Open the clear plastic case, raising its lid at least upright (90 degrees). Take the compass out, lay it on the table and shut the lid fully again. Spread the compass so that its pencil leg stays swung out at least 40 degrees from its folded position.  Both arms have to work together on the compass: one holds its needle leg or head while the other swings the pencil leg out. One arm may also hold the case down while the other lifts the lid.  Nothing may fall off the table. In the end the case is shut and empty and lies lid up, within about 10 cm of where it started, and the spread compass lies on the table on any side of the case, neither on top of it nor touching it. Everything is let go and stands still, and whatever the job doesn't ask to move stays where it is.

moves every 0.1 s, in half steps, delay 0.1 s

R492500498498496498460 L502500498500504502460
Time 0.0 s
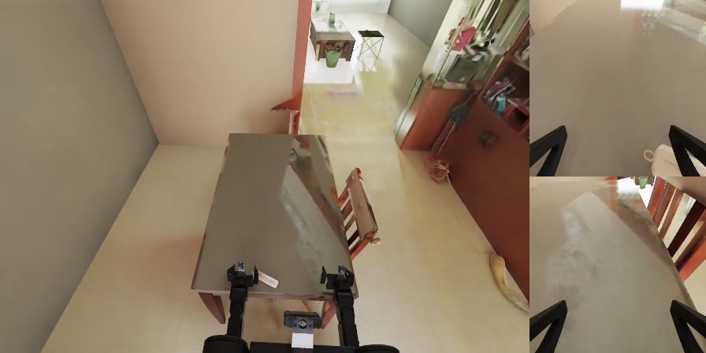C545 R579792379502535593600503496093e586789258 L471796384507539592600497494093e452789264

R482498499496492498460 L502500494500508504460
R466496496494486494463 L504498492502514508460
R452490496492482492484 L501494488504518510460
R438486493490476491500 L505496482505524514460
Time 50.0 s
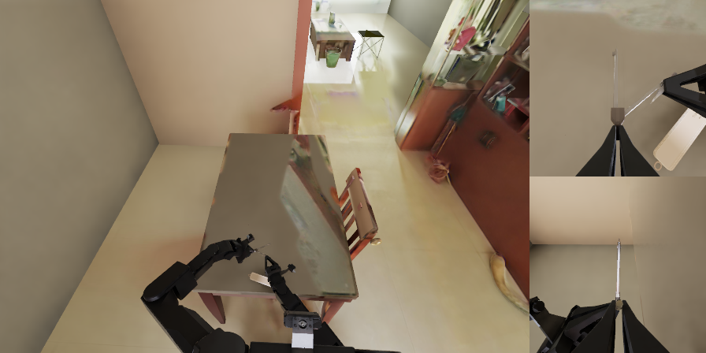C545 R498784390464499593500600501006e570788290 L482782395564571531544500410003e401724327

R494498500
R496496502
R496498502
R496498502
R496498502
R496496502
R496496502
R496498502
R496498502
R496498502
R496498502500498500522
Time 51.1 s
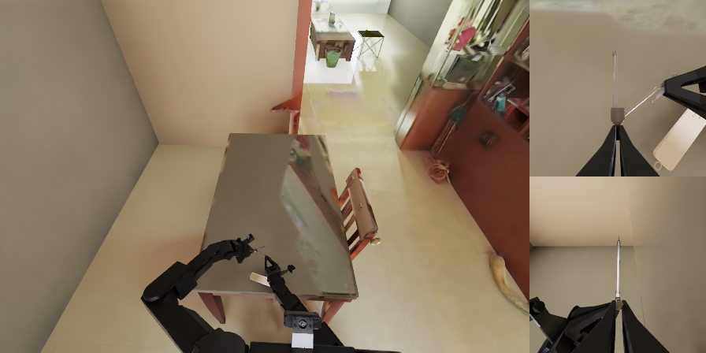C545 R497784389464499593500600501006e570788290 L482782396564571531544500410003e401724327

R496498502500498500522
R500496504500500502515
R502496506 L500504498
R502496506 L500504498
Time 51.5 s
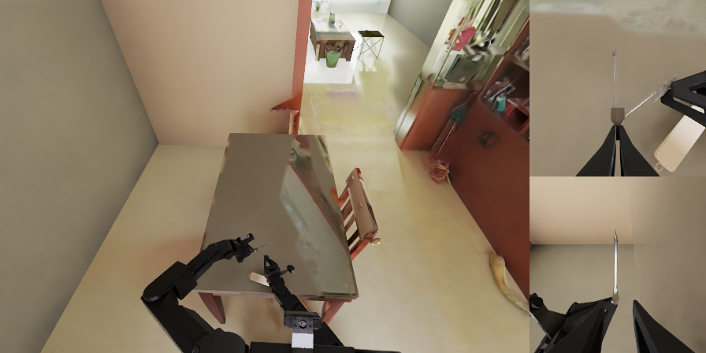C545 R497784389463499593500600500027e571788289 L482782396564570532544500410003e401724327

R504498506 L500504498
R502498506 L500504498
R508498496 L498504498
R513498483 L498504498
R523496473500498500500
R526496463500494500500e545502480
R539488474500484502500e568496491
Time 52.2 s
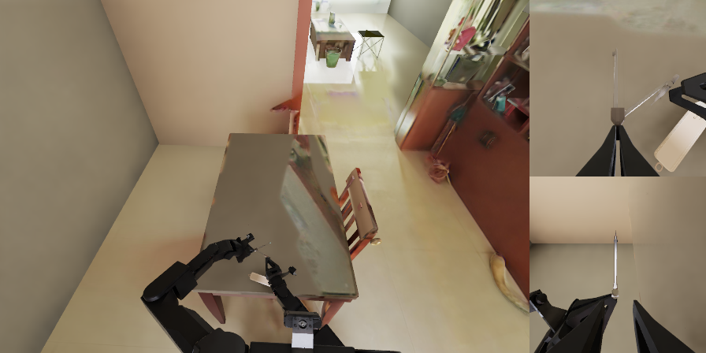C545 R499785384461500592500600500027e576788288 L482782396564570532544500410003e401724327

R549480486502476502500
R566472497502474502500 L500514500
R574466504504472502500 L500524500
R577460512506476500500 L500546498
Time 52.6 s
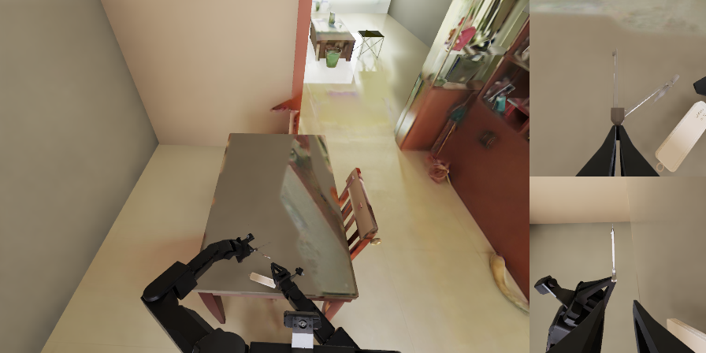C545 R507785379440502580500600497027e591786287 L481782397564570533545502410003e402725328

R573458518506478500500 L504564494
R555458515506482502500 L503582488492502500497
R545466516506488502500 L501580488492500500497
R529472513504494504500 L498560496
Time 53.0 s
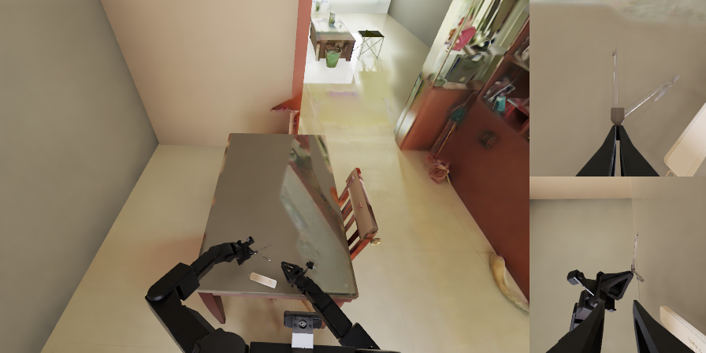C545 R518781379428502570501600498027e604782288 L481794397564570532544501410003e404729329

R521474513504498502500e508496504 L500550494
R517474513504498504500 L502544494
R517476513504500504500 L504544490
R515482513 L503534488
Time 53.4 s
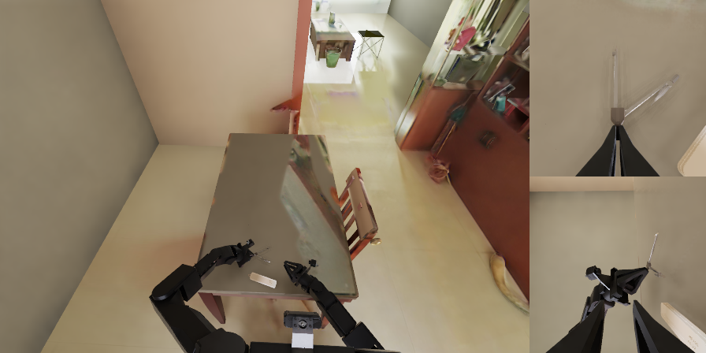C545 R519780379426501568500600499027e606781288 L481800398564570532545501410003e406731330

R513484513 L502530490
R511482513 L504528492
R511482513 L504528492
R511482513 L505528488
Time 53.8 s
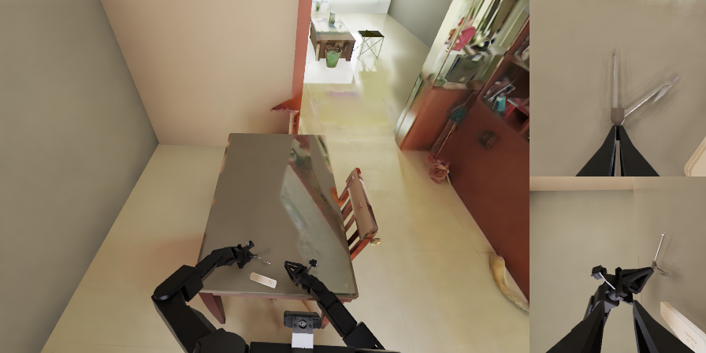C545 R520780379426501568500600498027e606781288 L481802398564570532545501411003e407732330

R511482513 L504528490
R509482514 L504528490
R511482513 L506526490
R506484510 L504520490
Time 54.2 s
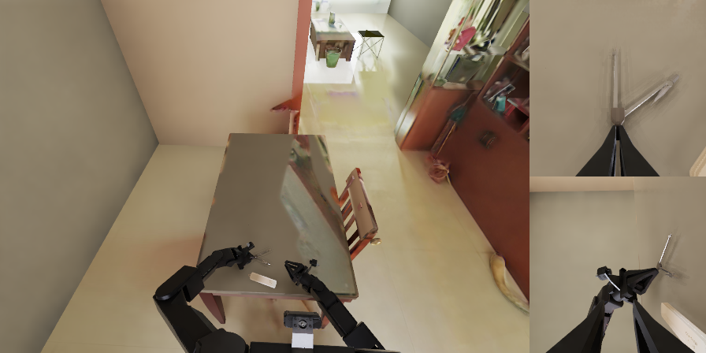C545 R520780380427501568500600499027e606781288 L481804398564570532545501411003e408733330

R506486510 L504516490
R504486510 L504514490
R504486510 L504514490
R504486510 L503514488
R504486510 L503514488
R504486510 L503514488
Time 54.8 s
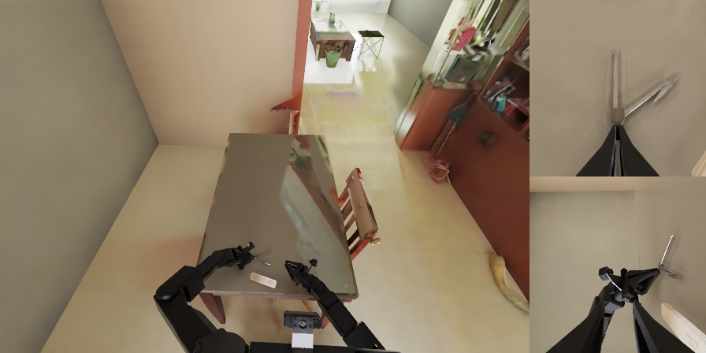C545 R520779380427501568500600499027e606781289 L481804398564570532545500411003e408734330

R504488506 L506514490
R502494502 L504514490
L504510492
L504508494
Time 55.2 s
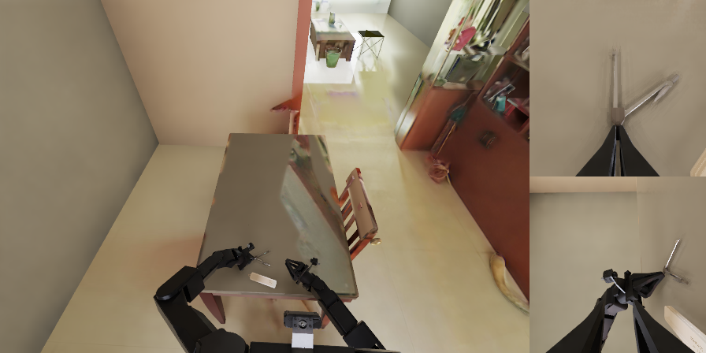C545 R521778381427500568499600500027e606780289 L481805397564570532545500410003e408734330

L504508494
L504508494
L504508494
L504508494
L504506496
L502504498
hold
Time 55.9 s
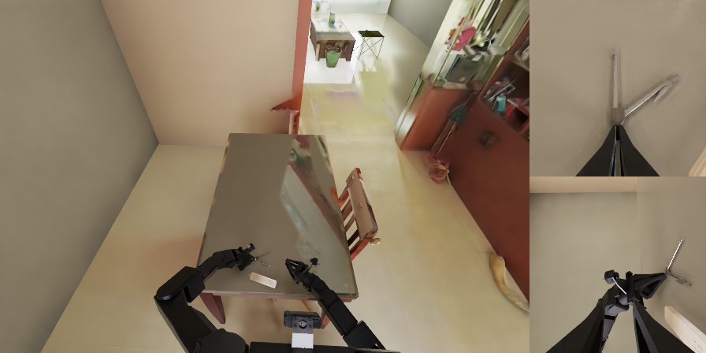C545 R521778381427500568499600500027e606780289 L482806397564570531544500410003e408734330

L500502500500500500521
L500502498500500500521
L500502498500500500517
hold
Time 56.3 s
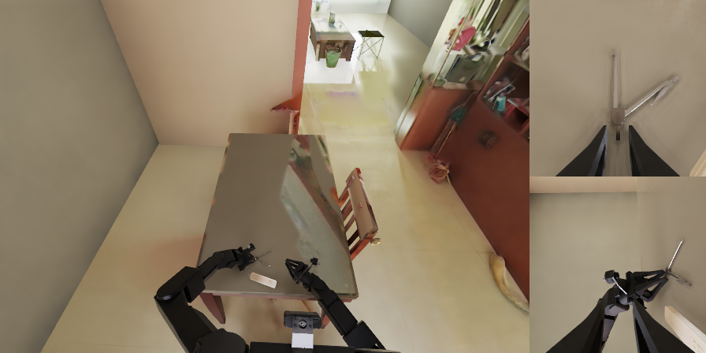C545 R521778381427500568499600500027e606780289 L482806397564570531544500410022e408734330

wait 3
L500488498
L500476498
L496454498
L492432498
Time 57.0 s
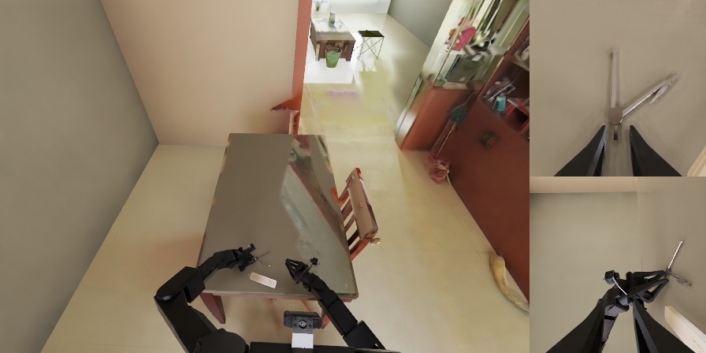C545 R521778381427500568499600500027e606780289 L482805394563572529544498410022e407733329

L480424501
L480418505506500498500
L486436503
L492450502
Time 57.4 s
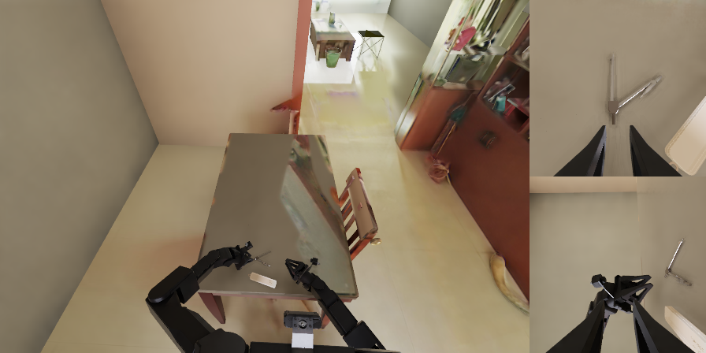C545 R521778381427500568499600500027e606780289 L478796394563572530544499410022e403729327

L498466502
L498472506
L498476508
L498478508
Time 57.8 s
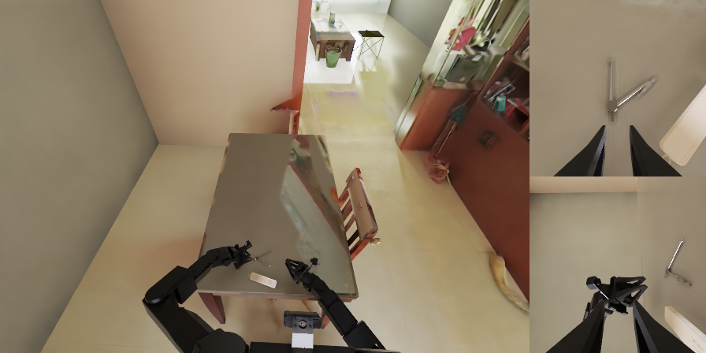C545 R521778381427500568499600500027e606780289 L478794393563571530543499410022e402728326

L498478508
L498478508
L498478508
L498478508
L496482508
L498492504
hold
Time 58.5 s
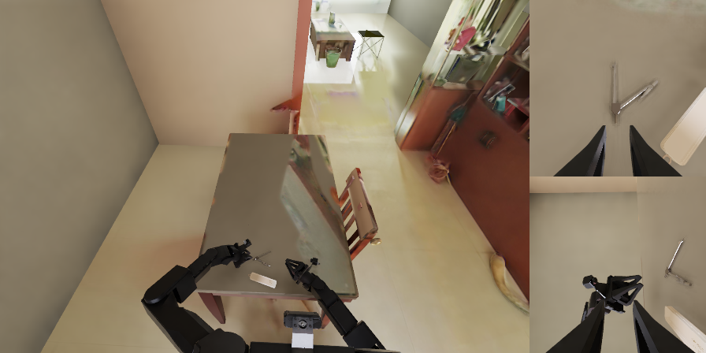C545 R521778381427500568499600500027e606780289 L478792394564570531544500410022e401727326

hold
hold
hold
hold
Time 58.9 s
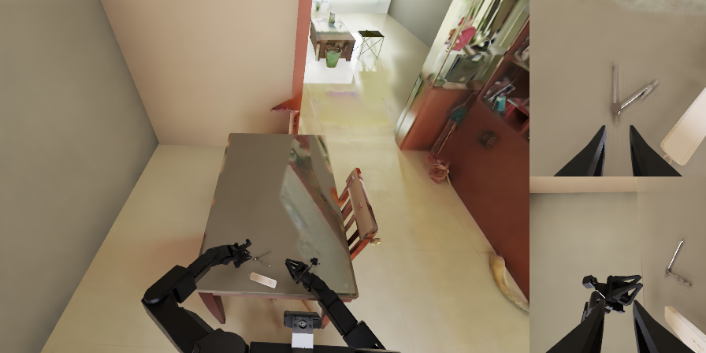C545 R521778381427500568499600500027e606780289 L478792394564570531544500410022e401727326

hold
hold
hold
hold
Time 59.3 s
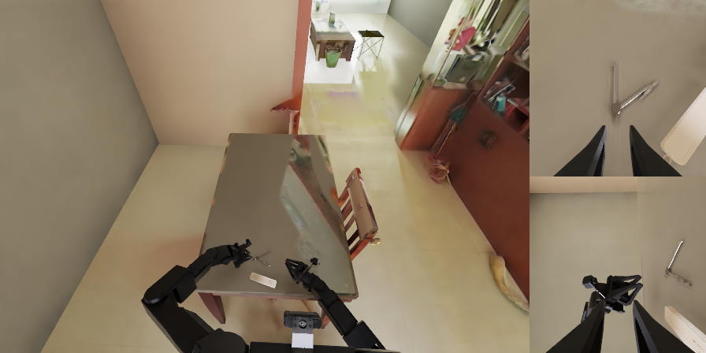C545 R521778381427500568499600500027e606780289 L478791394564570531544500410022e401727326

hold
hold
hold
hold
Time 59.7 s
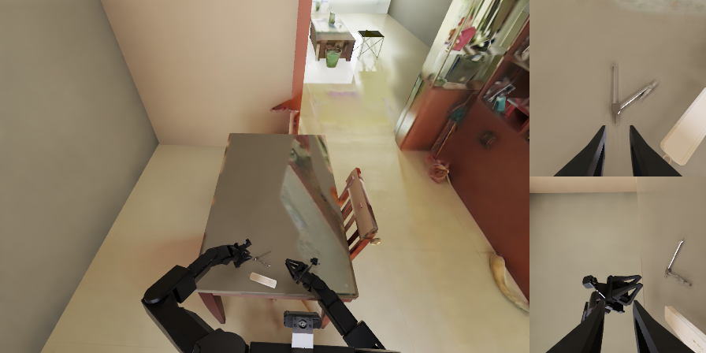C545 R521778381427500568499600500027e606780289 L478791394564570531544500410022e401727326

done
